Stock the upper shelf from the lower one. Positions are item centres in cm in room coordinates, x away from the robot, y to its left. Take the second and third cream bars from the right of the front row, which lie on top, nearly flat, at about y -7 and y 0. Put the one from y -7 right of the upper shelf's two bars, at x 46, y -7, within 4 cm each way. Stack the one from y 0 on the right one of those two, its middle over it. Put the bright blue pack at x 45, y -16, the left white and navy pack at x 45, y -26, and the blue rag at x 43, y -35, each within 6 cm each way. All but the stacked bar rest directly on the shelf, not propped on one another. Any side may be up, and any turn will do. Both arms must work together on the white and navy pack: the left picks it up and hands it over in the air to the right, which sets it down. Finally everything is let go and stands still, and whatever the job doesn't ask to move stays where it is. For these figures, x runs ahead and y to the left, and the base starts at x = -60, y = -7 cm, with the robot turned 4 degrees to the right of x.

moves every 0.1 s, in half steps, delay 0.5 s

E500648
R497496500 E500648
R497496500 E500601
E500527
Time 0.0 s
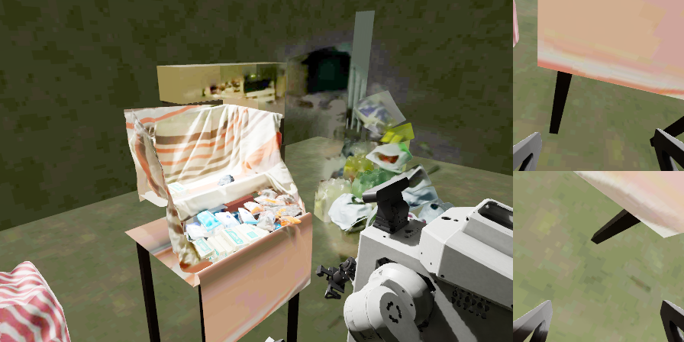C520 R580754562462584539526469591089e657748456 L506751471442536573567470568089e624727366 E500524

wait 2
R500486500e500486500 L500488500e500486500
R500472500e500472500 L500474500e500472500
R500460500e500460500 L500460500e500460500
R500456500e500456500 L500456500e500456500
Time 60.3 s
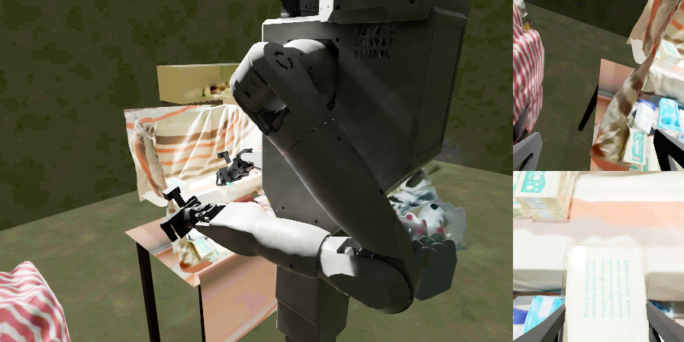C520 R460633591447566553572501570057e593608534 L436618477437536568561470573089e562594381 E500554

R447504552493498493490
R463490537e460472539
R459484535499500499490e460470542
R453494544497500497490
R452502562496502493490
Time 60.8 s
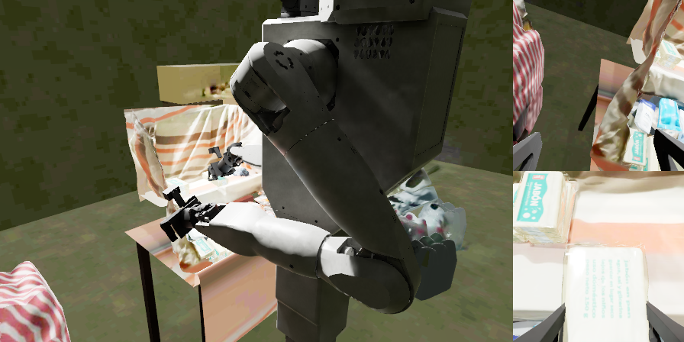C520 R450633600449570551572501570057e581606539 L436618477437536568561470573089e562594381 E500554

R467492541
R459490532499498499490e459464535
R450506535494498497490e449456539
R455512551494500494490
R460510559
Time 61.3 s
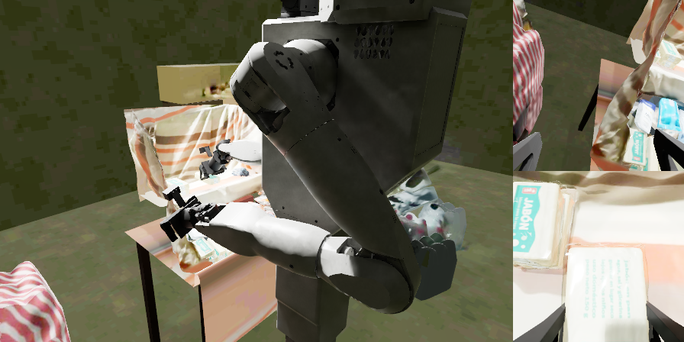C520 R440635610453574547571501570057e568601547 L436618477437536568561470573089e562594381 E500554

R459516544
R469526525
R479532510
R486530508e477480508
R490522510e480480511
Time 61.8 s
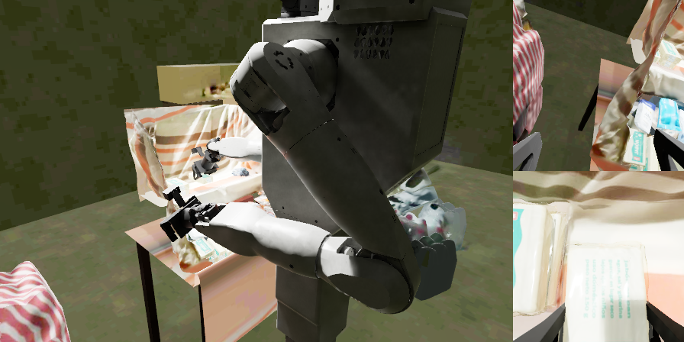C520 R430638620455577545571501570057e556593554 L436618477437536568562470573089e562594381 E500554

R491510514
R494504517
R496506510
R499510504
R496510499
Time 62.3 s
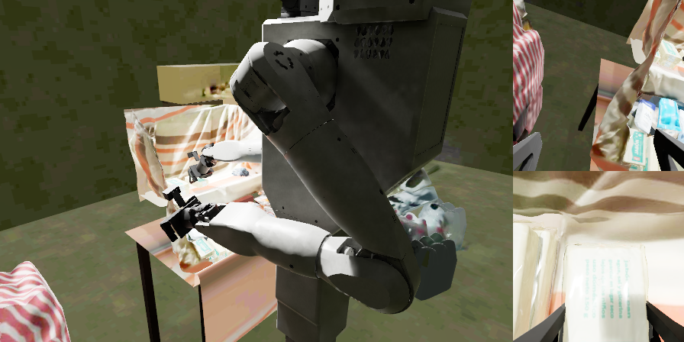C520 R424647624455577545571500571057e547589555 L436618477437536568562470573089e562594381 E500554

R496512499
R497506500
R499500501499500499515
R497494503499500499515
R499494504499500499514
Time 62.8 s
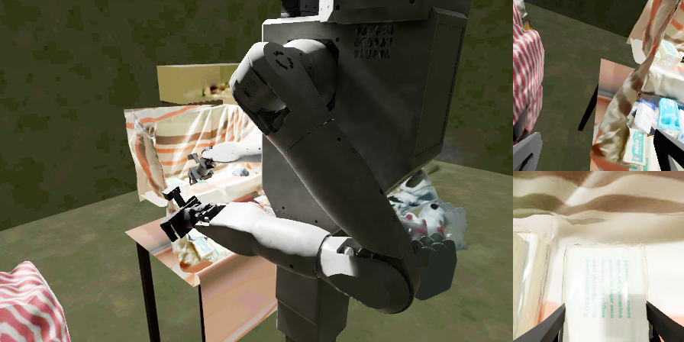C520 R424650627455577546572500570057e545587556 L436618477437536568562470573089e562594381 E500554

hold
R503504497
R504504499
R504504499
hold
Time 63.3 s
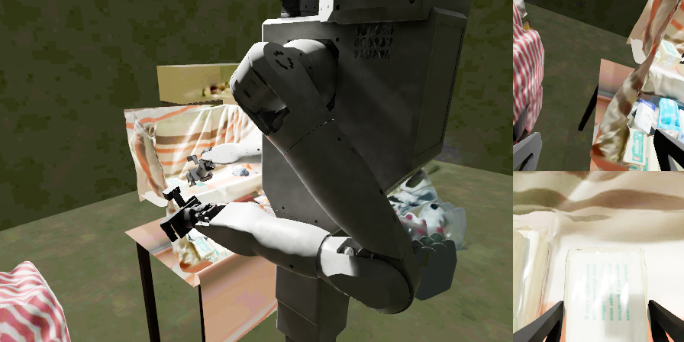C520 R423651627455577545571500570069e544587556 L436618477437536568562470573089e562594381 E500554

hold
hold
hold
R516458485
R530420468
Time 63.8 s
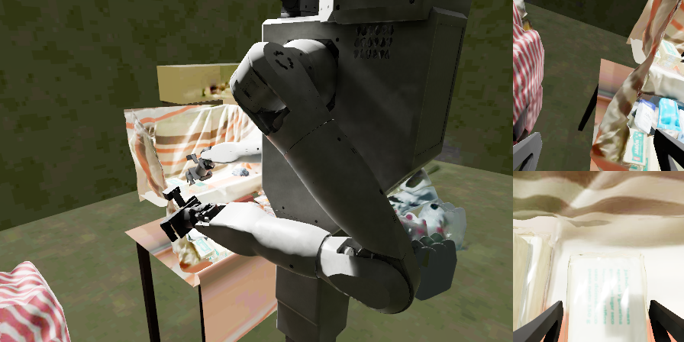C520 R423650627455577545571500570070e544587556 L436618477437536568562470573089e562594381 E500554

R533422453503498506500
R543458452504500507500
R547488445501500504500
R544502434501498504500e572524490
R540498432504498507500e572520490
R539492439506498509500
R540492441504500510500
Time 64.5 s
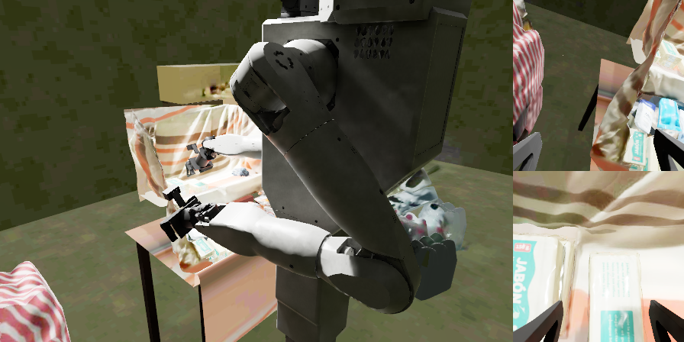C520 R425635621452575546571502571070e553590556 L436618477437536568561470573089e562594381 E500554

R541498437506500509500
R541500434504498507500
R540504435504498507500
R539508437504498507500
R539514437503498506500e550524454
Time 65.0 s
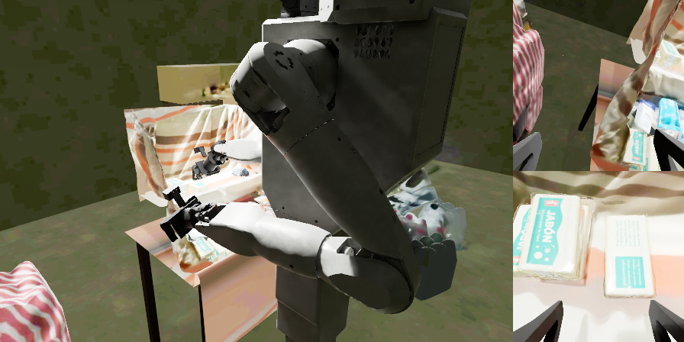C520 R435634605447571547569504572070e569597553 L436618477437536568561470573089e562594381 E500554

R536524437500498503507e543526446
R534534432499500501507
R527534428497498503500
R524538436499498501508
R524544448499498499508
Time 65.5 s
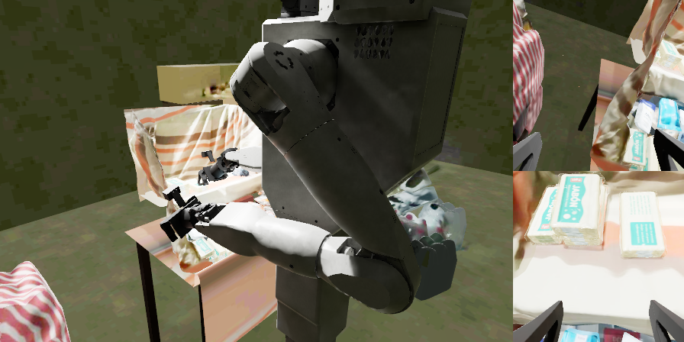C520 R443634589441565549568506573070e582602547 L436618477437536568561470573089e562594381 E500554

R520542455497498500505e520516455
R514528472e512514458
R511528469496500499507
R509526469497498497507
R507520479
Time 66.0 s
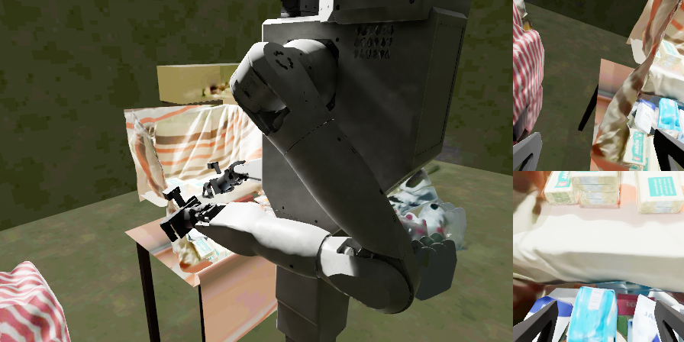C520 R450642574440564547567508574081e591607537 L436618477437536568561470573089e562594381 E500554

R507516484e504506473
R506512486e503508472
R507516482
R504516482496500499500
R506510489
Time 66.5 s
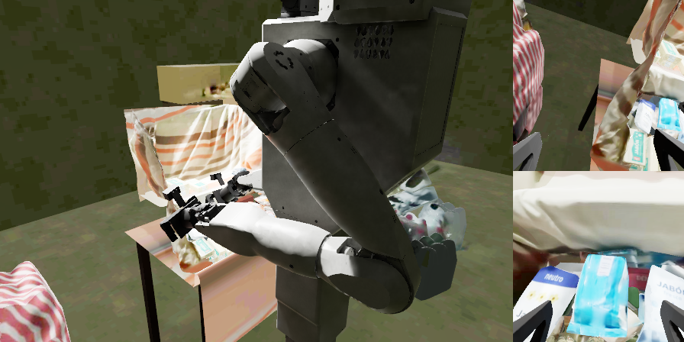C520 R454651566440566545566508575088e594609530 L436618477437536568561470573089e562594381 E500554

R504508490
R504508490
R501504493e502504482
R501500496e500502483
R500500494
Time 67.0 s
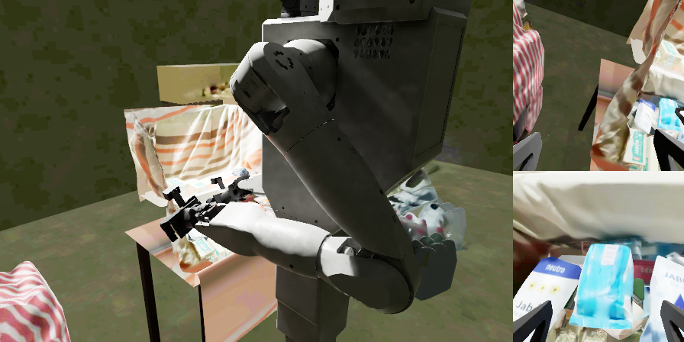C520 R454654564440566545566508575089e595611527 L436618477437536568561470573089e562594381 E500554

hold
hold
hold
hold
hold
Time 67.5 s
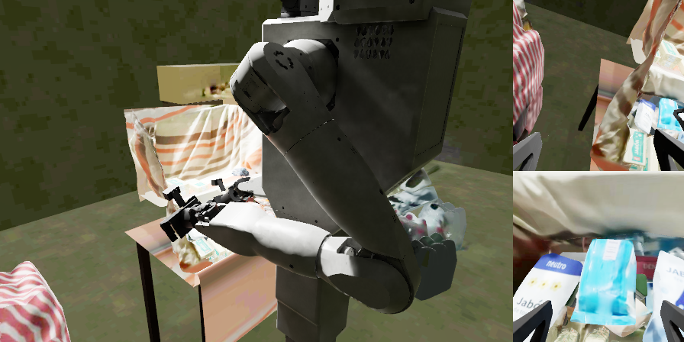C520 R455655562440566545566509574089e595612524 L436618477437536568561470573089e562594381 E500554

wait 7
R500496500
hold
hold
hold
R500496500
hold
hold
hold
hold
hold
R487522513497506503500
R476546524493512504500
R477538520493510504500
R473520513496504504500
R467514518500502506500
R472522525
R476522518e467500496
R479514510e475500494
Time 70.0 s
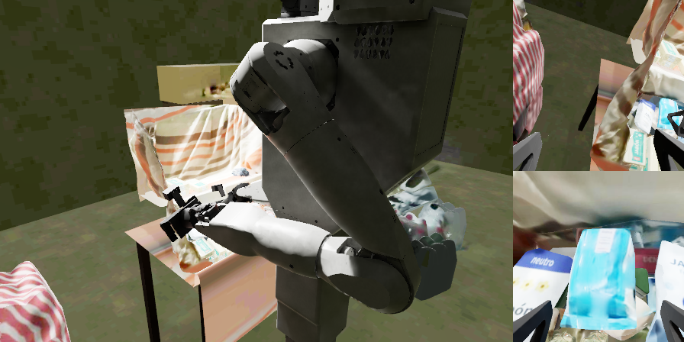C520 R454664564442568546569511571089e592612522 L436618477437536568561470573089e562594381 E500554

R482510504
R486500506499502501460
R490494507500502503460
R493492501500500503460
R494492503501500501460
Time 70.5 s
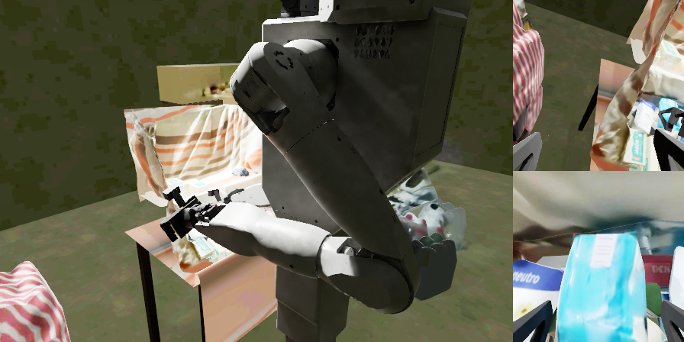C520 R449670568442567546570512570089e586613521 L436618477437536568561470573089e562594381 E500554

R496492504501500501460
R497490506501500501460
R500444503
R504398499500502503490
R508368503503506506490
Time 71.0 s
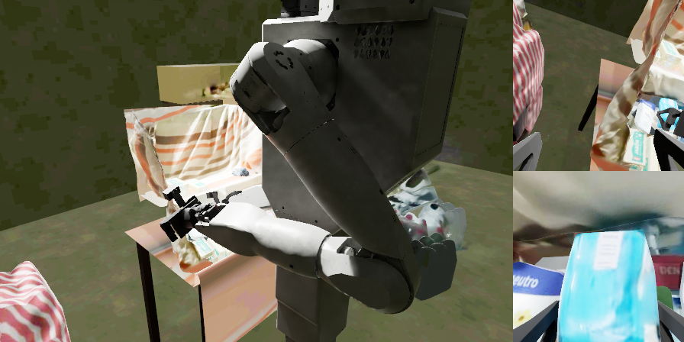C520 R448672568442567546570513570074e584613520 L436618477437536568561470573089e562594381 E500554

R516372510504510507490
R523384509506512506490
R525388506506512506490e507508453
R516436496501506504490e502508456
R503480486
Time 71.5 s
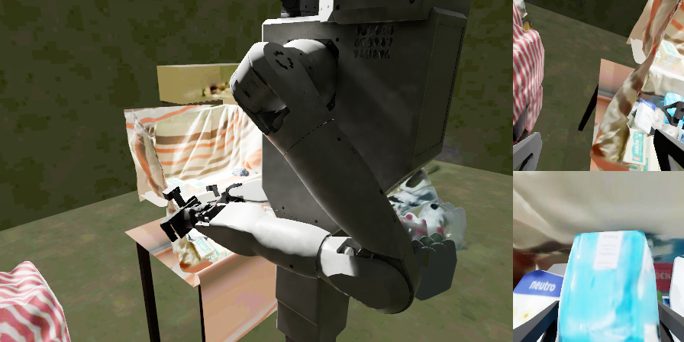C520 R448660568442567547571513569074e585613520 L436618477437536568561470573089e562594381 E500554

R497508477
R500502494
hold
hold
hold
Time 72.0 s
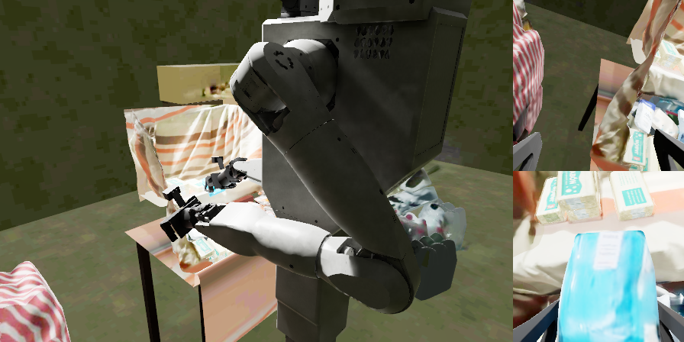C520 R452634573444561556577513563074e588614516 L436618477437536568562470573089e562594381 E500554

R500496500
R500496500
R500496500
R500496500
R500496500
R500496500
R499496499
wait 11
R506492528500498497490
R510488558500494494490
R514486579500494492490
R512478595503496492490e489486542
R508478588501496493490e487484541
R505484574501496493490
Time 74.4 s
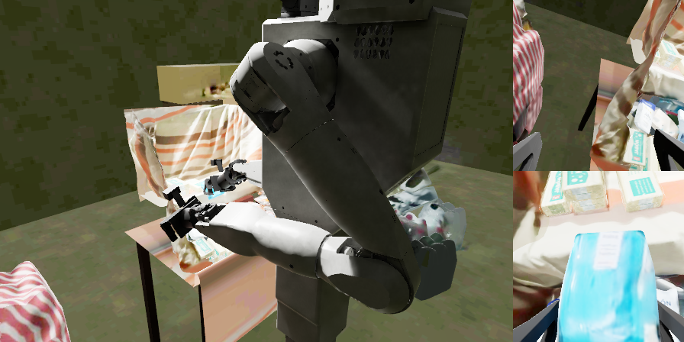C520 R452636571444562554576514563074e587614516 L436618477437536568562470573089e562594381 E500554

R497490568497494494490
R498490581496496493490
R498486589496498493490
R493486589496498493490e480458582
R486488585494498494490e478454586
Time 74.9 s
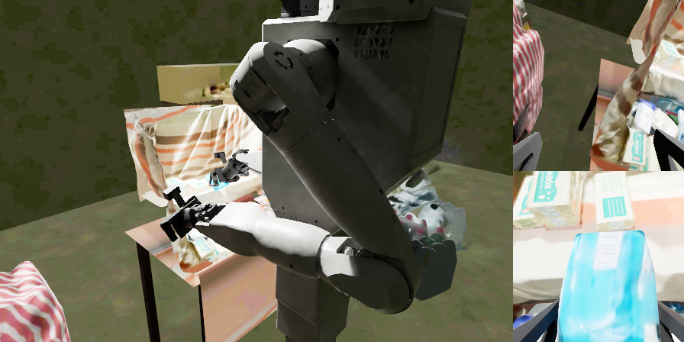C520 R455634589445566551574510567074e586612526 L436618477437536568562470573089e562594381 E500554

R487486589494498494490
R487486595494502494490
R480492585492500494490
R476494575490500496490e462444572
R474498576492500494490e461438575
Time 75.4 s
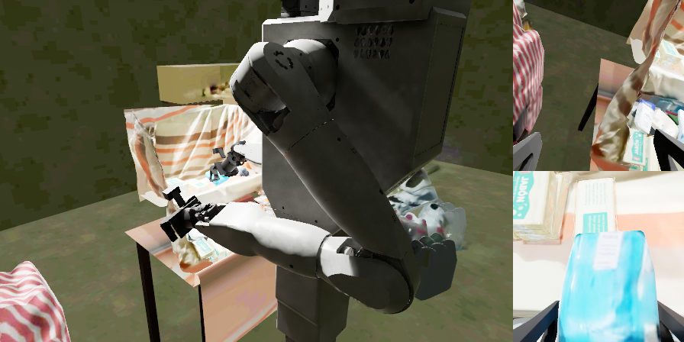C520 R453635604447573543571510570074e581606539 L436618477437536568562470573089e562594381 E500554

R477498585494500494490
R485492593496504496490
R483508573
R479526547497502497490e462456535
R477532525e466460528
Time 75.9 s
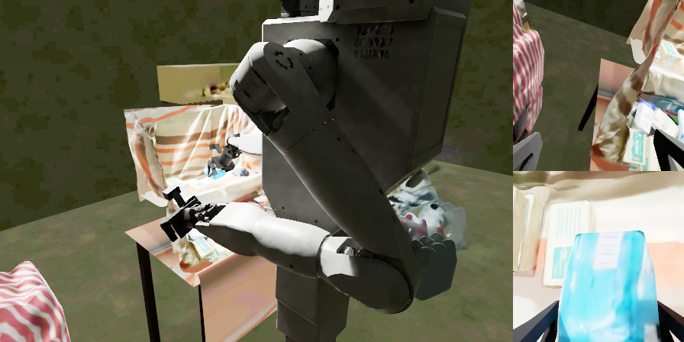C520 R448637621450579534570513571074e573597554 L436618477437536568562470573089e562594381 E500554

R484522524
R491508534
R491508525
R493510516
R490510507e490484510
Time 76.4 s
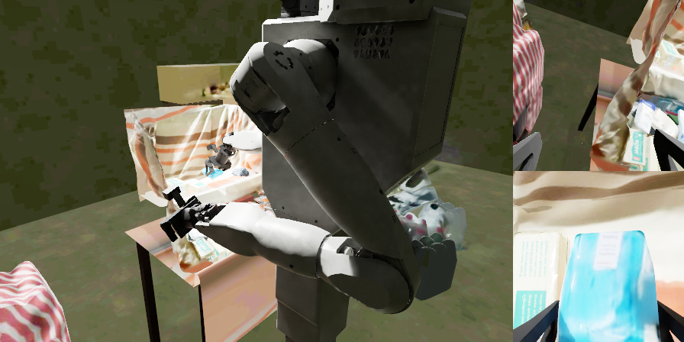C520 R444643635453583531570514570074e563587564 L436618477437536568562470573089e562594381 E500554

R491508506e491482511
R496498513
R498496518
R500500514
R503502508
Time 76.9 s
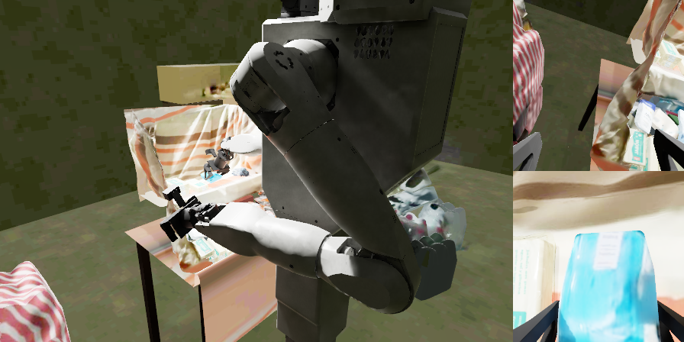C520 R442649639454583531571513569074e558584565 L436618477437536568561470573089e562594381 E500554

R503500506500500500515
R499496504501500501515
R500494506501500501514
R501494507
R503496506
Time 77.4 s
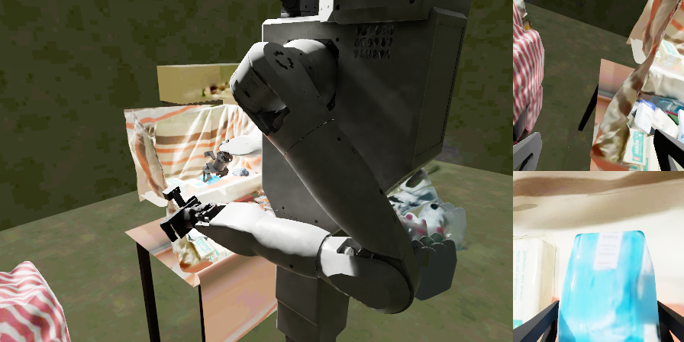C520 R441652639453583531571514569074e556583566 L436618477437536568561470573089e562594381 E500554

R501496504
R500496503
hold
hold
hold
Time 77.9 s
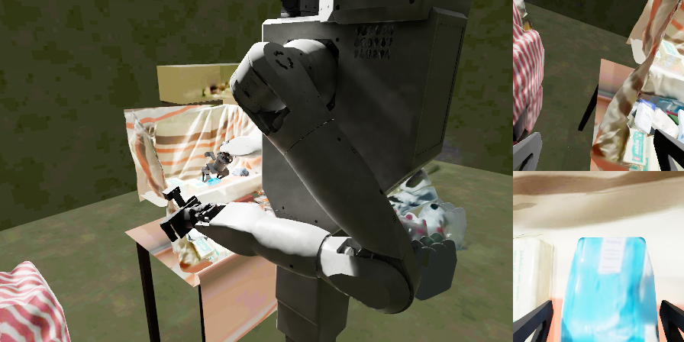C520 R441652639453582531571514569087e556583566 L436618477437536568561470573089e562594381 E500554

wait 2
R516464493
R528430486
R540416472501498504500
R557434466503500506500
R561468448503500509500
R554498438503498509500e599504501
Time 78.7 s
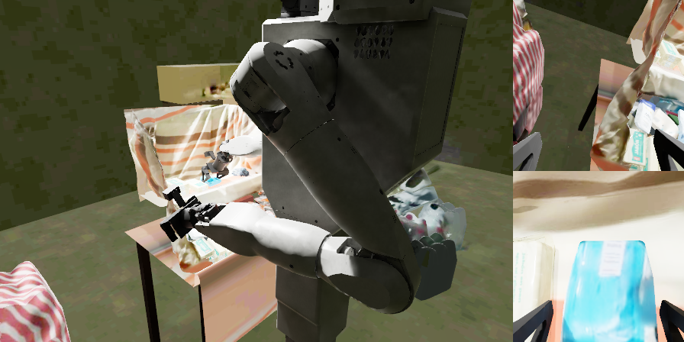C520 R440650639453582532571514569087e558583566 L436618477437536568561470573089e562594381 E500554

R547508445501498507500e583498502
R531500472
R523486486503502506500
R518482485504502507500
R519486476503500506500
